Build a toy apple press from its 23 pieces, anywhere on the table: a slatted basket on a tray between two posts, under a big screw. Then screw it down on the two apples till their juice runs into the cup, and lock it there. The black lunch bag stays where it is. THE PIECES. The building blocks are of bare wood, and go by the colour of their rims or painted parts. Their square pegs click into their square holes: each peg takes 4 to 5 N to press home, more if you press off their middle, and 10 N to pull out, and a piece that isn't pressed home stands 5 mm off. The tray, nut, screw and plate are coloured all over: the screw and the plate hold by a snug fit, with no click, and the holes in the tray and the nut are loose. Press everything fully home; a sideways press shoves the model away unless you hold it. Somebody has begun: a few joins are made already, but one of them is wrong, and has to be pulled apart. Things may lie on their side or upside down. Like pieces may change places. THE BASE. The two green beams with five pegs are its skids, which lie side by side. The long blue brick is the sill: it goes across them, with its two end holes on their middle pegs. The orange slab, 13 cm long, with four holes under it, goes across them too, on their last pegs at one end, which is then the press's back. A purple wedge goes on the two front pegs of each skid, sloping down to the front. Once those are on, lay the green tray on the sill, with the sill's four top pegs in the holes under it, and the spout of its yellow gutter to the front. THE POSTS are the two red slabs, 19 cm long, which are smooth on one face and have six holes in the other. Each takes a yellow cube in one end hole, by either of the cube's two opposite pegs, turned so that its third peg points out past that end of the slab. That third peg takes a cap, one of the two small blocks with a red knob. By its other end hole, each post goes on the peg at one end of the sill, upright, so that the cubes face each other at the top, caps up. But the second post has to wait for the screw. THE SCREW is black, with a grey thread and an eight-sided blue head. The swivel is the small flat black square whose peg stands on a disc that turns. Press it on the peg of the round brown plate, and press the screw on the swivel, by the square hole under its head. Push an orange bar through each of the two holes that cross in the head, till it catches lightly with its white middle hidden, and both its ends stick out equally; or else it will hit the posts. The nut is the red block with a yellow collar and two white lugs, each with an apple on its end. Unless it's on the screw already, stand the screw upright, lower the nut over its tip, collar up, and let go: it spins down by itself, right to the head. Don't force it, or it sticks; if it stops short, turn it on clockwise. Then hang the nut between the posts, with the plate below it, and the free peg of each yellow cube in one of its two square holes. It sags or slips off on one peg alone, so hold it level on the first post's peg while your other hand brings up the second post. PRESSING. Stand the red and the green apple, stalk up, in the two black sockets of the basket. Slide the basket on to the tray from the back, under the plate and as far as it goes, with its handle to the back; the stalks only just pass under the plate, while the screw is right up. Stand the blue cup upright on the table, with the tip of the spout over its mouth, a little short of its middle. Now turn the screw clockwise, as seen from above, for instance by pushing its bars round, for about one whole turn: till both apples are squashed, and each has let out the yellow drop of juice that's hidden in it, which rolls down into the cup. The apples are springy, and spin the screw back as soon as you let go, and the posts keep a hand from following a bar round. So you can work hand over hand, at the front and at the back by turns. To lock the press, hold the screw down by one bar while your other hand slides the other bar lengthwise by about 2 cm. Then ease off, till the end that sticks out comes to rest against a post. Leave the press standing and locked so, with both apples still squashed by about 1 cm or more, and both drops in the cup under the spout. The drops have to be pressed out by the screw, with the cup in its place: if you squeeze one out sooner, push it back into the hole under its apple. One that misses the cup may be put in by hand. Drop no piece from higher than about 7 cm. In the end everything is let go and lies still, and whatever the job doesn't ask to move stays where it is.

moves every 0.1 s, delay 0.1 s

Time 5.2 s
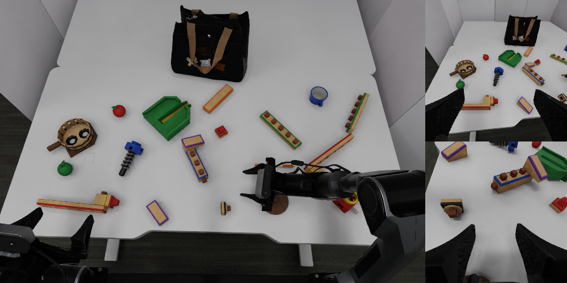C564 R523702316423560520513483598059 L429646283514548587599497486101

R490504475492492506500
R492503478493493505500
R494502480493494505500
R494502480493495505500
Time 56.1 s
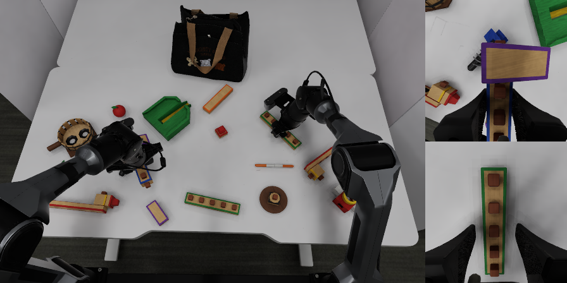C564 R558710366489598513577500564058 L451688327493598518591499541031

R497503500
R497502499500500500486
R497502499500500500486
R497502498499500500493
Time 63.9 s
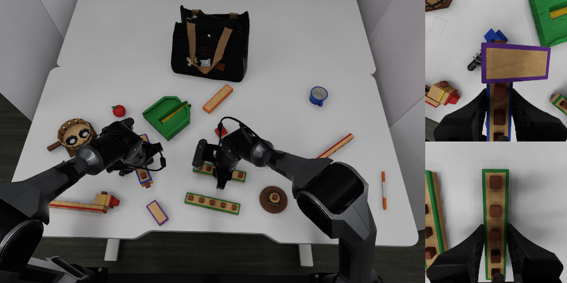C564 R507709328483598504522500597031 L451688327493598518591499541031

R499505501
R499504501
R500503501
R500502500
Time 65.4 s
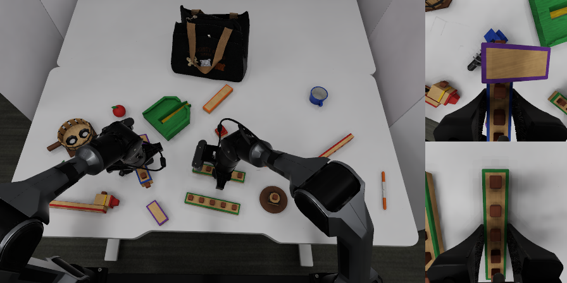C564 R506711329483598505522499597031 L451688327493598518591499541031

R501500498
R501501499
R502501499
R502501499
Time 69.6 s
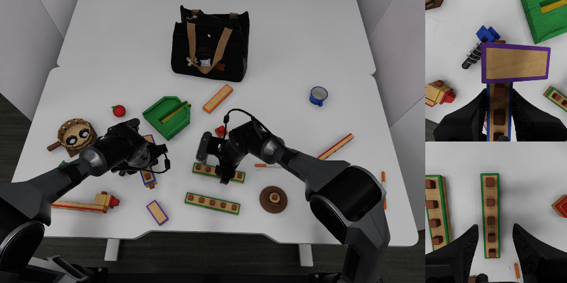C564 R509699330478597507524498597050 L456688327494598519593498536031

R525470501497499505500 L536507492499512501490
R531468501496498507500 L542508490499514501490
R521476500498498505500 L528507493499510502490
R521476499499498506500 L528507494499510502490
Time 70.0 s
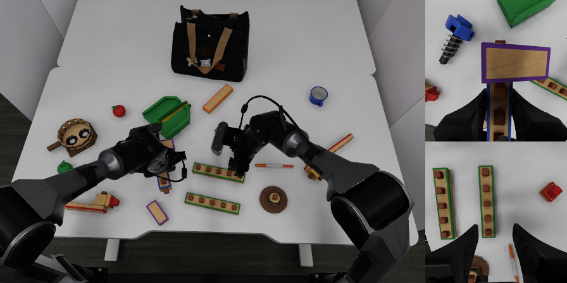C564 R517691331473596504524503597050 L468689324498598519597498523031

R525473499499499507500 L533507494499512502490
R531469500499499509500 L540507493499515502490
R522476500500498507500 L527506494499511502490
R520483495501497509500 L527507493499512503490
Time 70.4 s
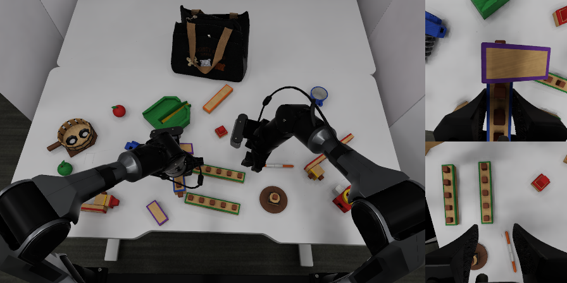C564 R526684332465594503525506597050 L480690322501598519599497511031

R522488490502497511500 L532507492499513503490
R526488488503497514500 L540508490499515503490
R517490493504498510500 L527507492499511503490
R511502488506497509500 L523507492499510503490
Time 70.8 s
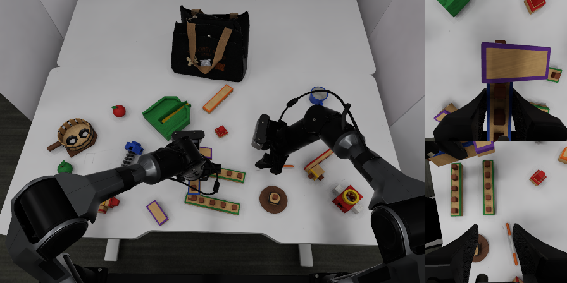C564 R534681329454589504524508597050 L491691320504598519600496498031

R508513482508497508500 L523507492499510503490
R509518481509497508500 L525507492499511503490
R508514488509498507500 L521506492499510503490
R504505497507499505500 L516511493499508503490
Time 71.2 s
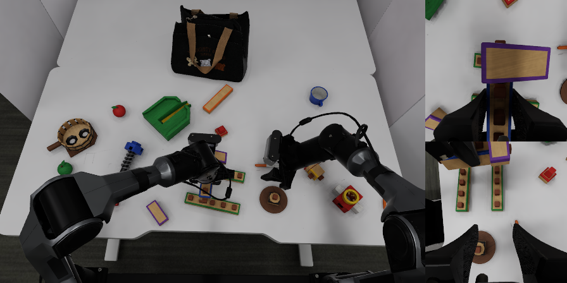C564 R537686321446584507521506598050 L499692319506598519599497487031

R501498501506499502500 L512515494499506502490
R499495503504500501500 L510516494499505502490
R500495503503500500500 L508513495499504502490
R499495503 L506512497500503501490
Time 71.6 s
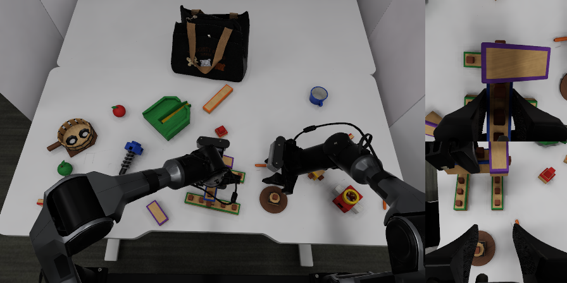C564 R538688321444582510521502598050 L502695317505598518598499482031

R499495502 L505511498
R499495502 L503512499
R500495502 L502514498
R500496502 L501515497
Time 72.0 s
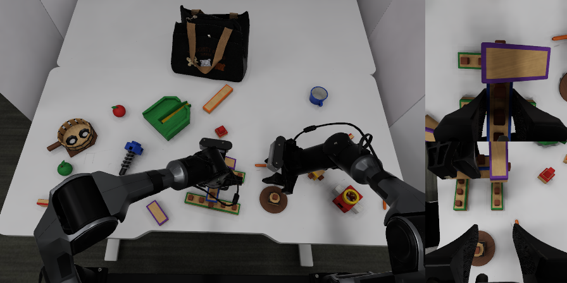C564 R538688321444582510521502598050 L504697317506598518598498481031

R499496502 L499515497
R499495502 L498513497
R499495502 L498510496
R499496502 L498508497
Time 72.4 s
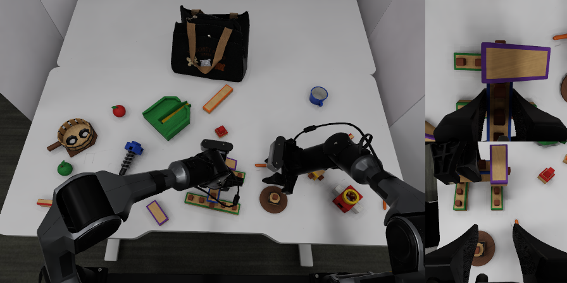C564 R538688321444582510521502598050 L505699317506598518598497480031

R499496502 L497508497
R499495502 L497508497
R499495502 L497508497
R499496502 L497508497
R499495502 L497508497
R499495502 L498506497
R499496502 L499504498
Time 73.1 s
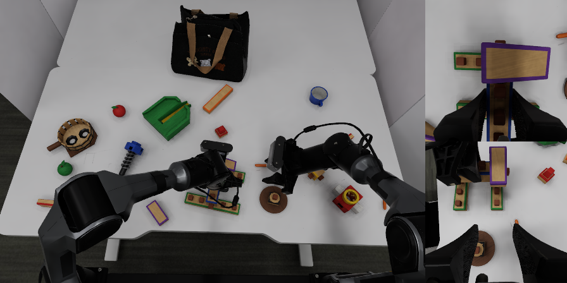C564 R538688321444582510521502598050 L504700317505598518598499480031

R499496502 L500501498
R499495502
R499495502
R499496502
R499496502
R499495502
R499495502
R499496502
R499495502
R499495502
R499496502
R499495502
R499495502
R499496502
R499495502
R499495502 L501501501
R499496502 L501502501500500501490
R499496502 L501502501
R499495502 L501502501
R499495502
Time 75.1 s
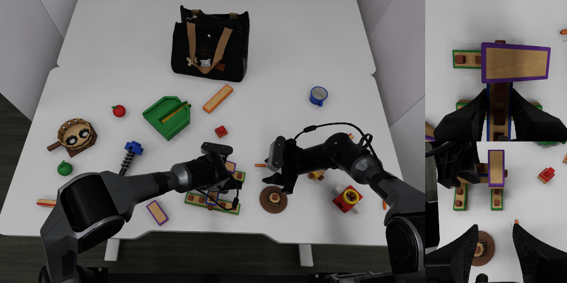C564 R538688321444582510521502598050 L504702316504598518598500479031

R499496502
R499496502
R499495502
R499495502
R499496502
R499496502
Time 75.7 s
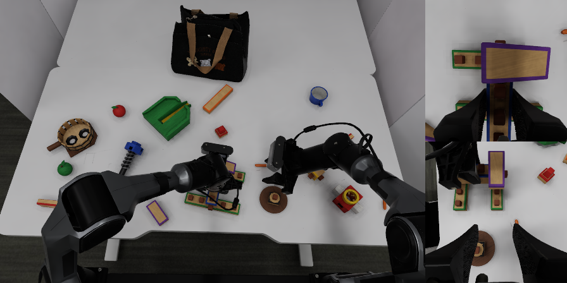C564 R538688321444582510521502598050 L504702317504598518598500479031

R499495502
R499495502
R499496502
R499496502
R499495502
R499495502
R499496502
R499496502
R499495502
R499495502
R499496502
R499496502
R499495502
R499495502
R499496502
R499496502
R499495502
R499496502
R499496502 L499502499
R499496502 L498503499
R499495502 L497504499
R499495502 L497506498
R499496502 L497507498499499501490
R499496501 L497508498
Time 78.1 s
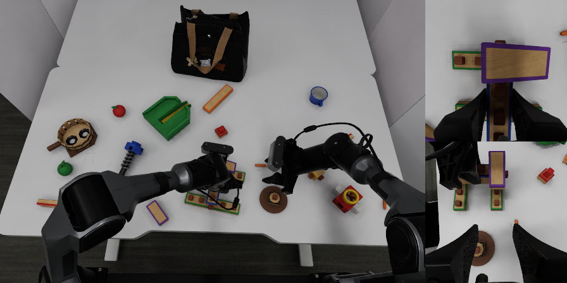C564 R538688321444582511521502598050 L504702317504598518598500480031

R499496501 L498508498
R499496502 L498508498
R499497502 L497507498
R499497501 L497505498
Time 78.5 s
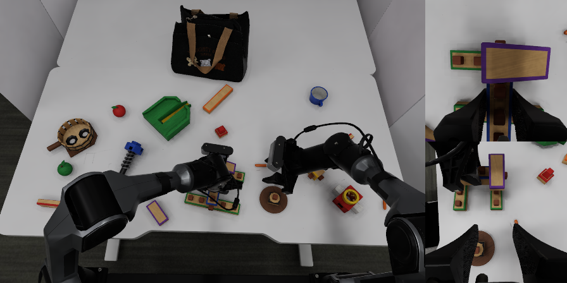C564 R538687321444582511521501598050 L504703317503598518598500480031

R499497501 L498504498
R499497501 L498504498
R499497501 L498504498
R499497501 L498504498
R499497501 L498504498
R500498501 L498504498
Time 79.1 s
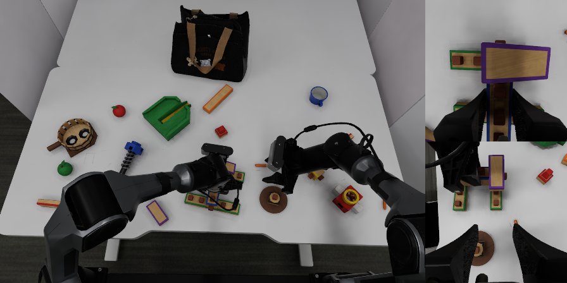C564 R538687321444582511521501598050 L504703317503598518598500480031

L498504499
L498503499
L498503499
L498503499
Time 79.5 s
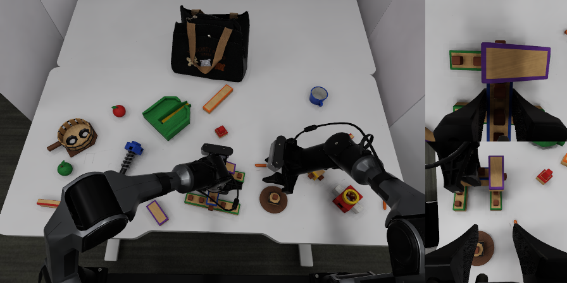C564 R538687321444582511521501598050 L504704317503598518598500480031

L498503499
L498503499
L498503499
L498503499
L498502499
L498502499
L496508497498500502490
L493515494497500504490
L490520492496500505490
L487525489495499507490
L483530486493499509490
L480534484492499510490
L481533484492499509490
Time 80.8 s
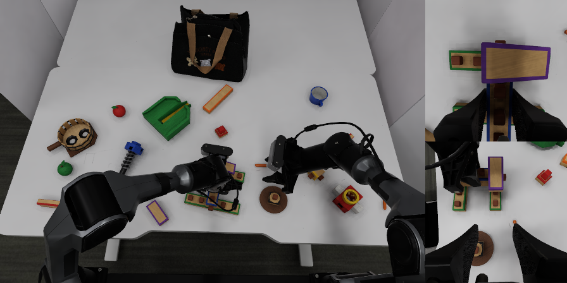C564 R538687321444582512521500598050 L504704317504598518598500480031

L481532485493499509490
L481531485493499510490
L483527486493499509490
L489519491495499506490
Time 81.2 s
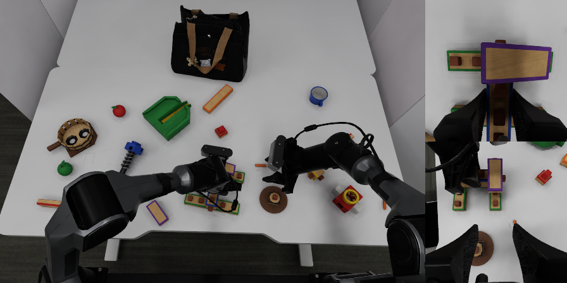C564 R538687321444582512521500598050 L504705316504598518598500480031

L495510496498499504490
L500502501500500501490
L503495503501500499490
L502497502
L501498502
L501498502
L501498502
L501498502
L501498502
L501498502
L501498501
L501498501
L502498501
L502498502
L502498502
L502498501
L502498501
L502498501
L502498501
L502498501
L501498501
L501498501
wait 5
L501499501501500500519
L501499501501500500519
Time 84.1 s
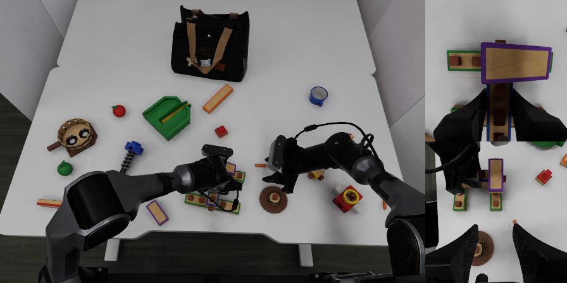C564 R538687321444582512521500598050 L504705317504598518598500480032

L500485498500500500516
L498471494
R486500503 L494461489499500501500
R472500505 L492457485499500502500
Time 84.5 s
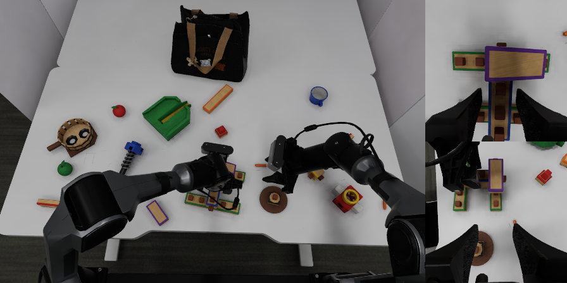C564 R537687321444582512520500598050 L504701317503598519598501480049

R462501508 L482474478495499506484
R460503510500502500500 L472492474492499510484
R465504511 L469504474491499511492
R465504511500503500500 L464510471490499513490
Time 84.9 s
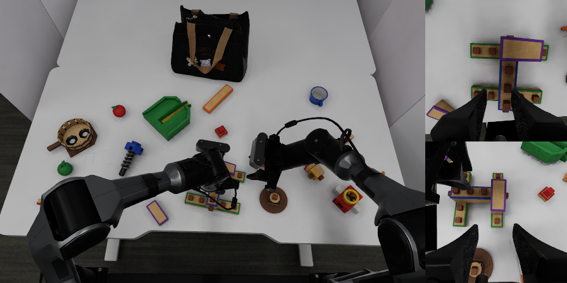C564 R525686323443582511517499599050 L498693312496599515598506482034

R463504512500503500500 L462511470489499514491
R465505512500503500500 L463509471489499513495
R478505509500503500500 L466507474490497511500
R491505506 L468506477491495510500
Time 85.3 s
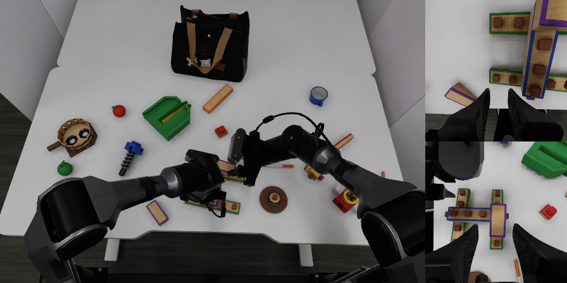C564 R513685326443581511517499599050 L488696305482598505597519482025

R499505504 L477502486494488504500
R500505504 L485497493496483499500
R501505504 L492494497498478495500
R501505504 L494493499499477494500
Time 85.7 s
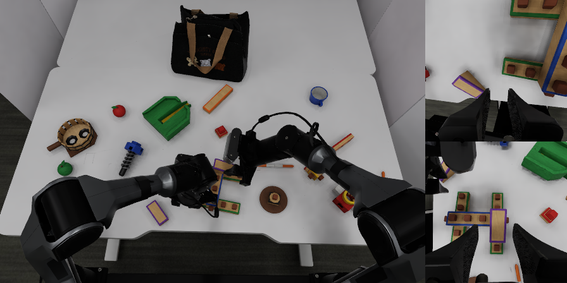C564 R512686326443581511518499598050 L482697302478598497597521492025

R501505504 L496493499499476493500
R501505504 L497494500499476492500
R501505504 L498494501500475492500
R501505504 L499494501500475492500
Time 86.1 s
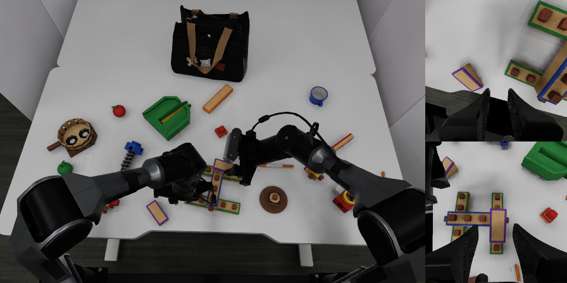C564 R512686326443581511518499598050 L481694303487599492597514517025

R500505504 L499494501500475492500
R500504504 L499494501500476491500
R500503503 L499494501500476491500
R501502503 L499494502500476492500
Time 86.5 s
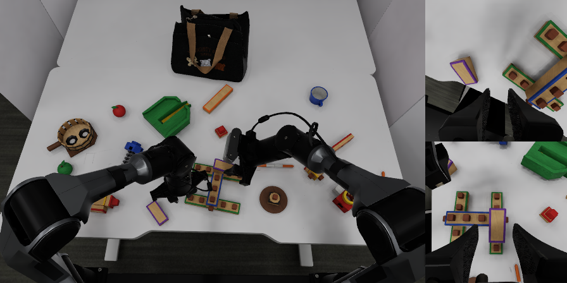C564 R512686326443581511518499598050 L481692305498599490590506543025

R501503503 L500494502500475492500
R500503503 L500494502500475492500
R500502502 L500493502500475491500
R500502502 L499493503500476491500
